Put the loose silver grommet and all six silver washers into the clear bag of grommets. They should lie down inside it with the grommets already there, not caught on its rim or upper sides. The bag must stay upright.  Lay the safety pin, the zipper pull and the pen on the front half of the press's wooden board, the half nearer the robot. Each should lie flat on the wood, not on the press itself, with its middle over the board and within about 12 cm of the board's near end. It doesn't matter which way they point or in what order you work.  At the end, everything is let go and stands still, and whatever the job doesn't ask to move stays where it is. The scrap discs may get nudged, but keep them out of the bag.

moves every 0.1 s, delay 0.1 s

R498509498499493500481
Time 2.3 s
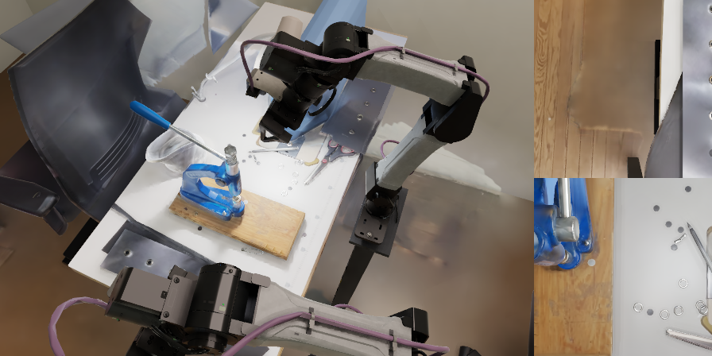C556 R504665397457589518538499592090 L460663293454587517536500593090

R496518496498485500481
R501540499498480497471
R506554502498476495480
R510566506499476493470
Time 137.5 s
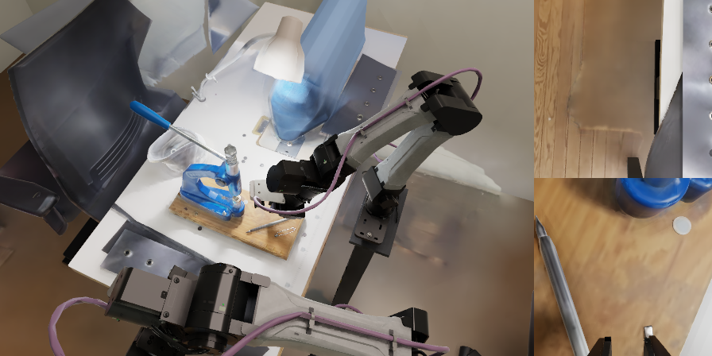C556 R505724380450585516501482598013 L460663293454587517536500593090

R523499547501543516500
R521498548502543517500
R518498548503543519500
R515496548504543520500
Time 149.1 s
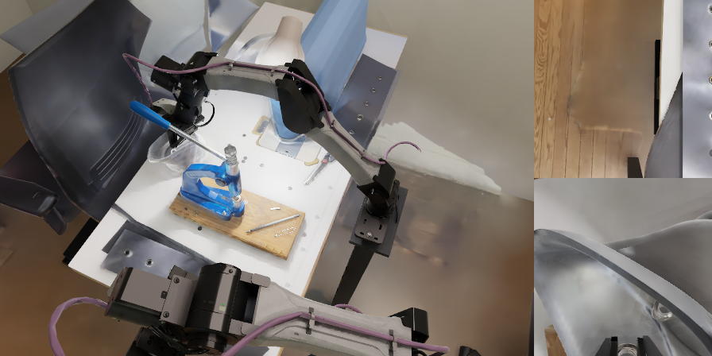C556 R440713420460589478544540580008 L460663293454587517536500593090

R492494502505501503500
R492494502505501503500
R492494502505501503500
R492494502504501503500
R493494502503501503500
R495494503502501502500
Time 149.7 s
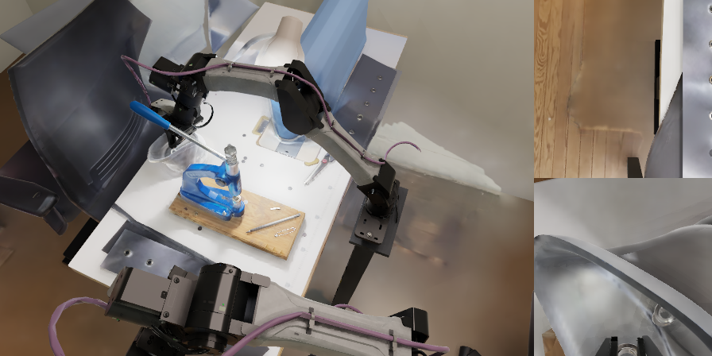C556 R439714420459589480544538581008 L460663293454587517536500593090

R496494503
R497494502
R498494501
R499497500
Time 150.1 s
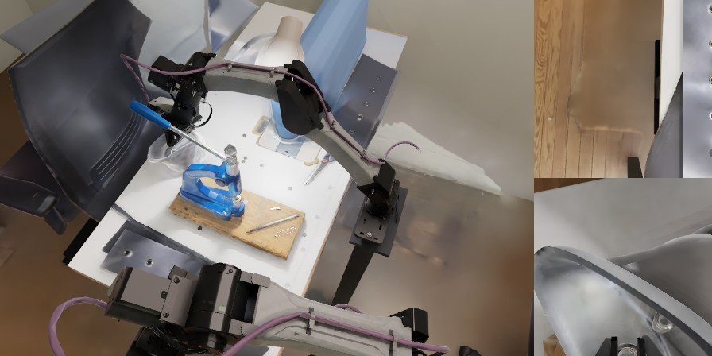C556 R438712421458589482544537582008 L460663293454587517536500593090

hold
hold
hold
R502503499
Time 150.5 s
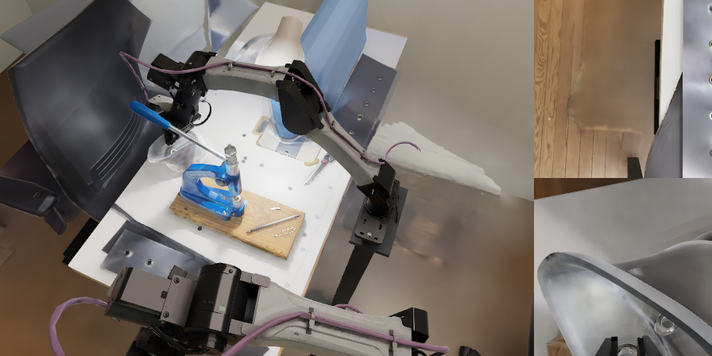C556 R437711421457589483544537582008 L460663293454587517536500593090

R502503499
R501503499
R501503499
R501503499500500500514
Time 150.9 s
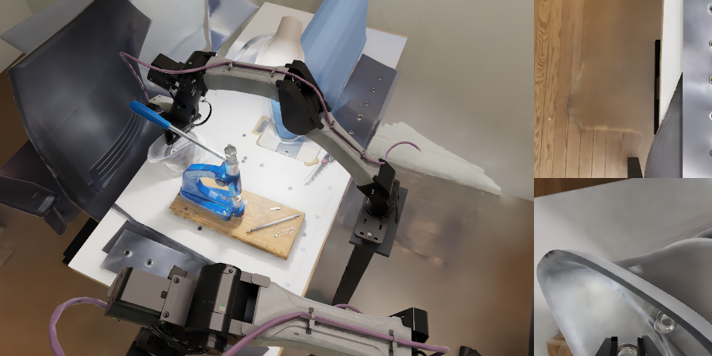C556 R437711421457589483544537582008 L460663293454587517536500593090

R501502499500500500514
R501502500500500500509
hold
hold
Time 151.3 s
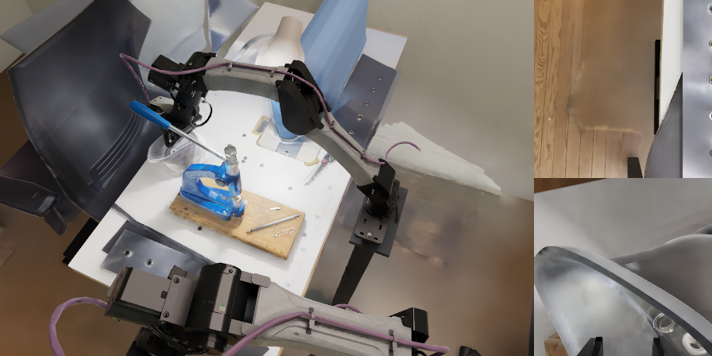C556 R438712421458589482544537582021 L460663293454587517536500593090

hold
R499486496494497504500
R499473492488493508500
R499458503487494513500
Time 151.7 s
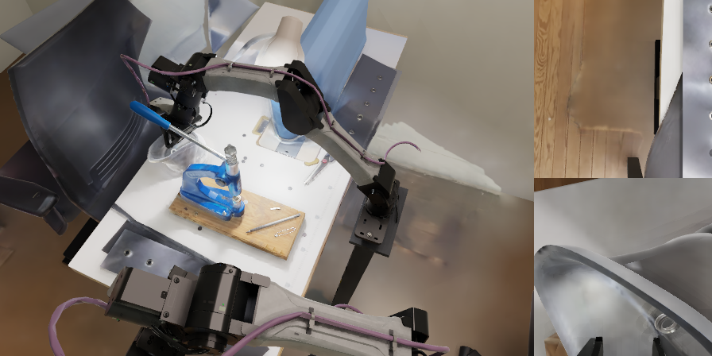C556 R438712420458588480543539581021 L460663293454587517536500593090

R500447516490496517500
R505451529501502515500
R509452533511506514500
R512451524524507511507
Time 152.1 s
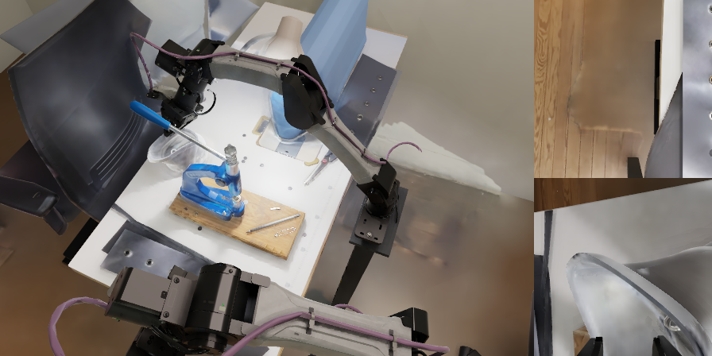C556 R439705425449582473540550577021 L460663293454587517536500593090

R513452517534508508507
R514457509541506504510
R516464504544503501507
R515474501538500499510
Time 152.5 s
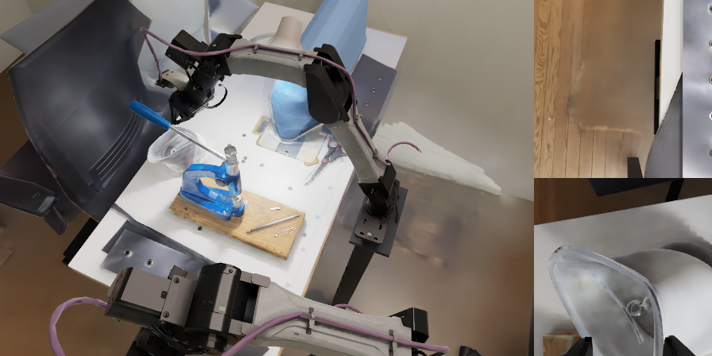C556 R445696427446584499543529586031 L460663293454587517536500593090

R514481502532499499507
R510485504522499500500
R507486503514499501500
R503484503508499502500
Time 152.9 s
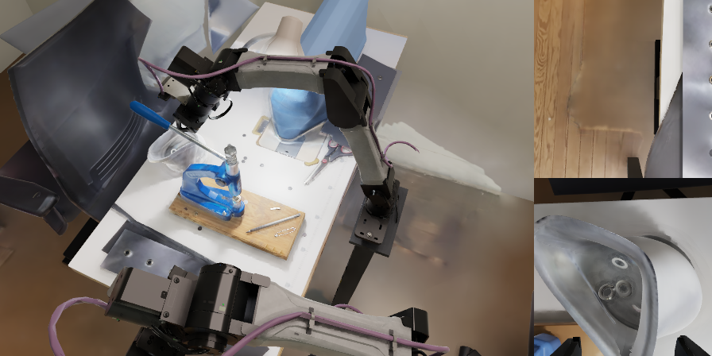C556 R449695423450585517540505591040 L460663293454587517536500593090

R501483501505499503500
R500482501504500504500
R500482501503500504500
R500482501503500504500
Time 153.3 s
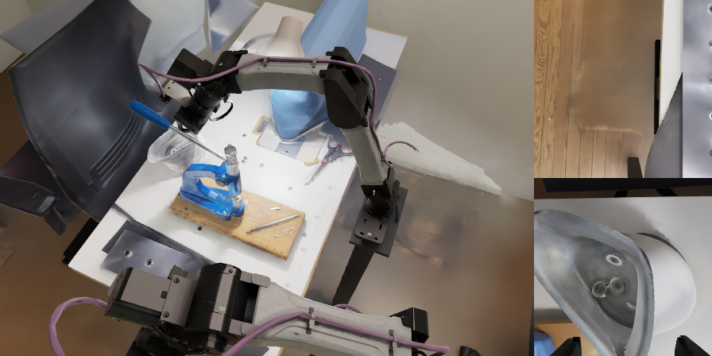C556 R450696423451585520540502592040 L460663293454587517536500593090

R500482502503500504500
R500482502503500504500
R500481502503500504500
R500483502503500504500
R500488501503500503500
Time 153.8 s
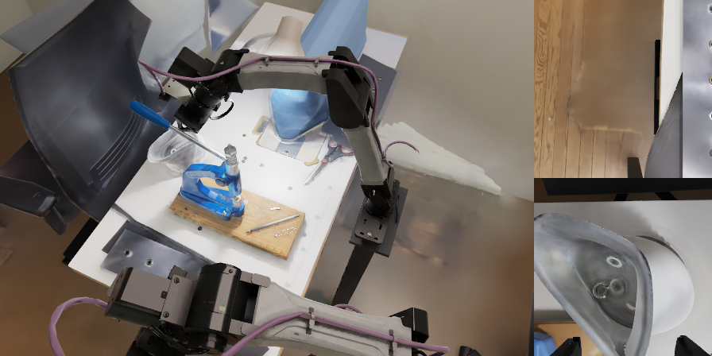C556 R450694423450584521540501592040 L460663293454587517536500593090

R499495501
hold
R500505500
R500505500
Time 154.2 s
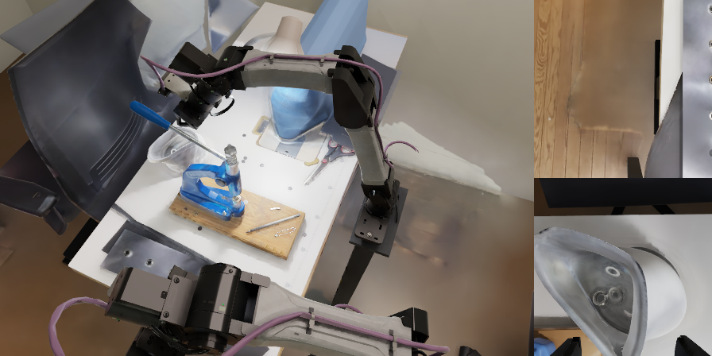C556 R450690423447582523540500592040 L460663293454587517536500593090

R500505500
R500503500
R500504500
R500503500
R500503500
R499502500
R499502500
R499502500
R499502500
R499502500
R499502500
R499502500
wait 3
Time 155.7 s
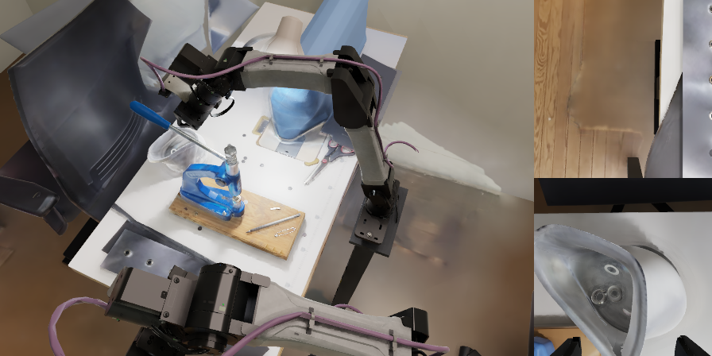C556 R450691423448582523540500592040 L460663293454587517536500593090

hold
hold
hold
hold
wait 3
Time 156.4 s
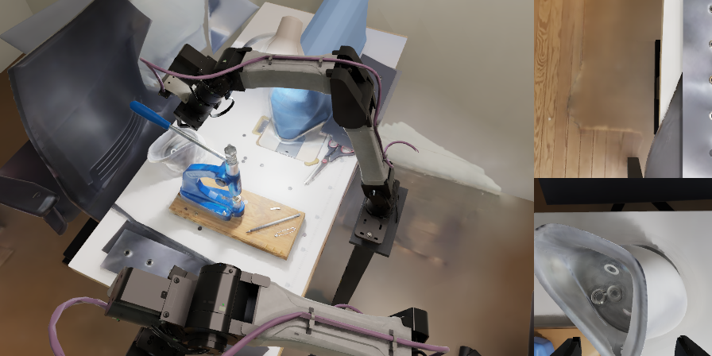C556 R450692423448582523540500592040 L460663293454587517536500593090

hold
hold
hold
hold
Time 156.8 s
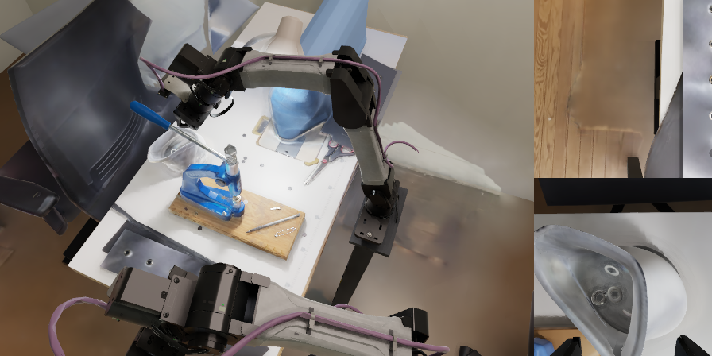C556 R450691423448582523540500592040 L460663293454587517536500593090

done
